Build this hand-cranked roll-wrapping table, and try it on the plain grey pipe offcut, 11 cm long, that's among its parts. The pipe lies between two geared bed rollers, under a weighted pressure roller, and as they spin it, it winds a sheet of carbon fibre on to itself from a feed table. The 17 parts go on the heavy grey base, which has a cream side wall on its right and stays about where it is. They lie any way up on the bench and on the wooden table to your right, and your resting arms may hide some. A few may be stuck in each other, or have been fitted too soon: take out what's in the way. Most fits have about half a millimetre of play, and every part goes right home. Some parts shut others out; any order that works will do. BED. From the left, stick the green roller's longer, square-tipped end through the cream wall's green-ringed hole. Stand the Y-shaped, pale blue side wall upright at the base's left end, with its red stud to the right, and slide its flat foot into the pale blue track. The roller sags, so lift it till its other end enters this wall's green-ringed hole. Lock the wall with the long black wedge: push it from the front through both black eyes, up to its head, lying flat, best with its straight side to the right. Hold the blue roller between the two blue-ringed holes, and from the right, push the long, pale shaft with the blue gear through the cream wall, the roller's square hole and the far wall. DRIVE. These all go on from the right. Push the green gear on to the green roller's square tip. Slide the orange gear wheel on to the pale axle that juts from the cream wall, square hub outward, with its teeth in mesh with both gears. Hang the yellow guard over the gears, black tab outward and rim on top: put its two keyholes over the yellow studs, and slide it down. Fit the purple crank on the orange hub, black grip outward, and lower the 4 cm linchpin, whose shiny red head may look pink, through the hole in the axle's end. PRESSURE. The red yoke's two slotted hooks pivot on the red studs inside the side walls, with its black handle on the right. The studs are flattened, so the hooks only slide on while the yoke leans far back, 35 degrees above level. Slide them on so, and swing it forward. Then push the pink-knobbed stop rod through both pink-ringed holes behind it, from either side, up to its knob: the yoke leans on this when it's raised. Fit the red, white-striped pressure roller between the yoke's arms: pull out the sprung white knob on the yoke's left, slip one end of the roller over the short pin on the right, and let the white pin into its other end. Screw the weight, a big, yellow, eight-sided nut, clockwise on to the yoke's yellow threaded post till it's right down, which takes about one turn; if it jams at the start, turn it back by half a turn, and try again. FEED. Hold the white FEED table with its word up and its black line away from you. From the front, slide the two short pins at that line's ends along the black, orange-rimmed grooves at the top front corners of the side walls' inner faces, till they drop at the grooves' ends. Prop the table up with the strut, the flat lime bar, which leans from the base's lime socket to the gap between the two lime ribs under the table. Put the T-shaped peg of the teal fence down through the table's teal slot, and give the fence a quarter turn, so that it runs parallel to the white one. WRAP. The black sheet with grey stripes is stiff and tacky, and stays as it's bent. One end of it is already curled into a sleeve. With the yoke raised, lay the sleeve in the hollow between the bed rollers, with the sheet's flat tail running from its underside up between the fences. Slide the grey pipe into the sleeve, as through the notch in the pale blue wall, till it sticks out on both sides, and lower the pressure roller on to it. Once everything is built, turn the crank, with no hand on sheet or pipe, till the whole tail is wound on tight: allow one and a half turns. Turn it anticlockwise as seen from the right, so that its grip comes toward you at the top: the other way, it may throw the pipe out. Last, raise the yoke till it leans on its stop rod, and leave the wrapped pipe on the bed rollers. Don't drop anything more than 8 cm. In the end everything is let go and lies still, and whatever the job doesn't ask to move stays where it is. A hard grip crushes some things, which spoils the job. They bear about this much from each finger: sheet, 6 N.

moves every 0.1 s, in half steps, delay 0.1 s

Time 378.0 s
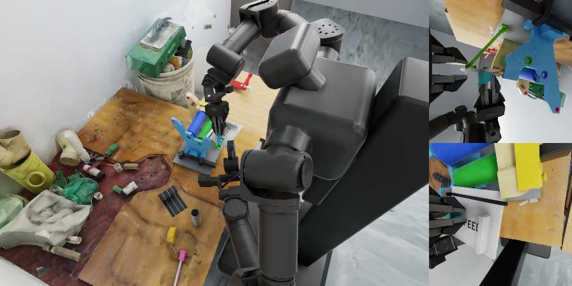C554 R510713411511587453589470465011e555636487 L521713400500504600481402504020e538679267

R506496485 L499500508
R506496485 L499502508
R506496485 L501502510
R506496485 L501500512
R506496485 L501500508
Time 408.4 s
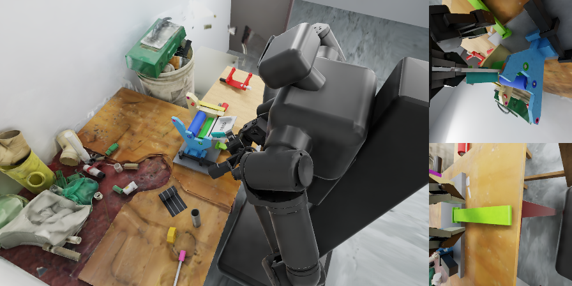C554 R521744417444581519468500405044e576666481 L519708409478529593456412517006e560684277

R492510501
R492512501
R492512501
R492512503
R494510501
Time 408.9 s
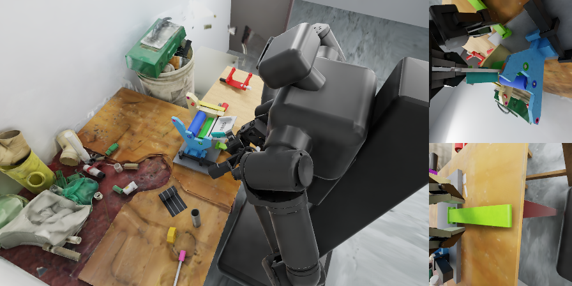C554 R519747417444581519468500405044e575666481 L519708409478529593456412517006e560684277

R496504500
hold
hold
hold
R500500498500500498460
R500500498500500498460
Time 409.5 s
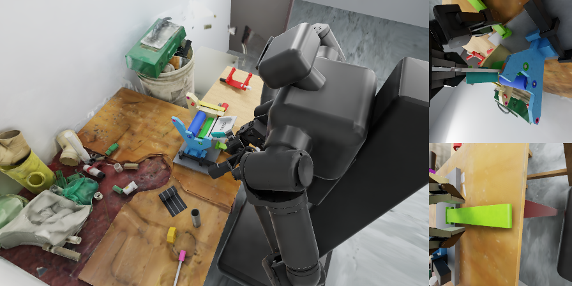C554 R519748417445581519468500405032e575667480 L519708409478529593456412517006e560684277

R498498500500500500469
R500500500500500500476
R500500500500500500476
R500500500500500500476
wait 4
R510484499494506503490
R520468498489512507490
R520474500483520510490
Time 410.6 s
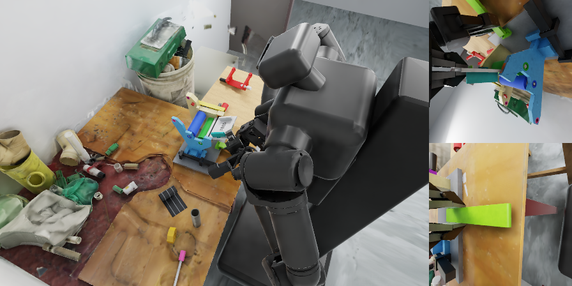C554 R519744417443580518464495407026e577667481 L519708409478529593456412517006e560684277

R517488504479524512490
R515494506475526513490
R517496506475526513490
R515494506477526513490
R515496506477526513490
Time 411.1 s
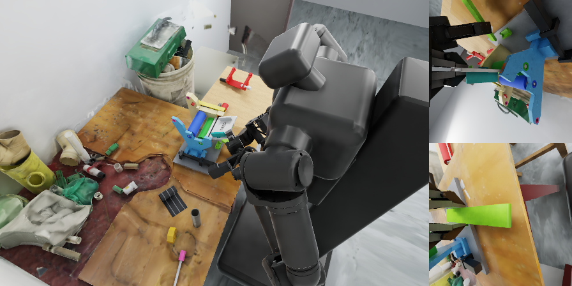C554 R522740418437576515446471421026e587668481 L519708409478529593456412517006e560684277

R513494507477526515490
R515496506477526513490
R515498506475526513490
R513496507475526515490
R513498507475526513490
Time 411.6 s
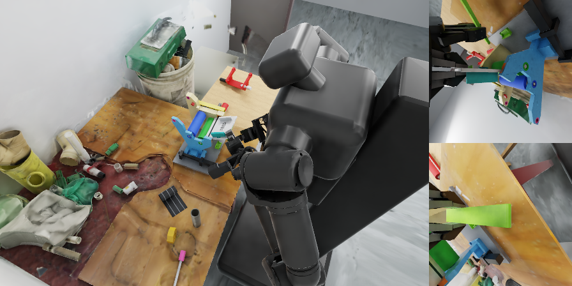C554 R524738420430570515436447444026e595672477 L519708409478529593456412517006e560684277

R510498503475524513490
R508498503475522515490
R508500503474522515490e536514480
R510500503474522515490e540512479
R510500503474522515490
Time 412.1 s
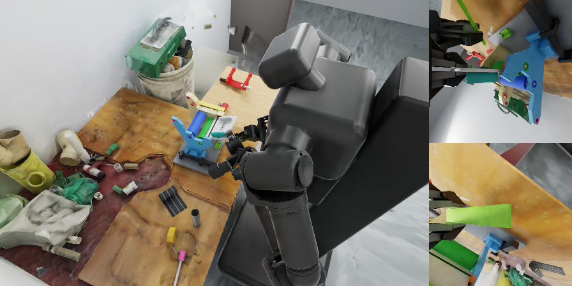C554 R525737421423562514436428473026e602675473 L519708409478529593456412517006e560684277

R510500501474522515490
R506498499472522515490
R506498499472520515490e556498482
R506496503472522515490e566494479
R509500507471522513490
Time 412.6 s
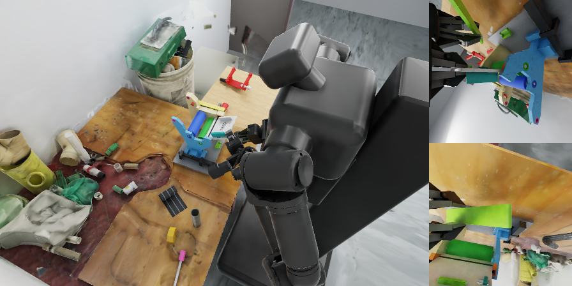C554 R526737421417554515446416504026e611676469 L519708409478529593456412517006e560684277

R504498504472520515490
R502496504474520515490
R504498504474520515490
R502498502472520517490
R500500502472520515490
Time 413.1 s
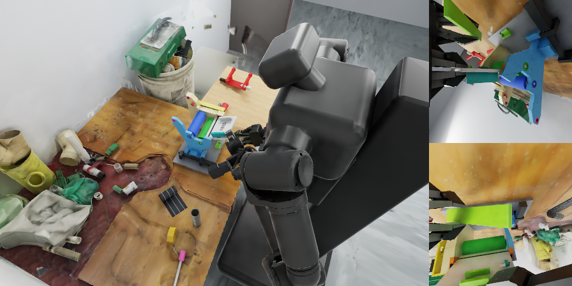C554 R526736421412545517463414535026e622674465 L519708409478529593456412517006e560684277

R500502500472520515490
R500500500472518517490
R500502500472518515490
R500502500472518515490
R498502498472518517490
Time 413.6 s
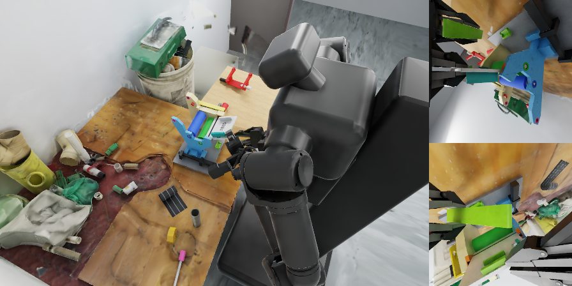C554 R525735421409536520484424562026e627674461 L519708409478529593456412517006e560684277

R498504500472518517490
R498504498472516515490
R498504498472516515490
R496504496472516517490
R496506496472514517490
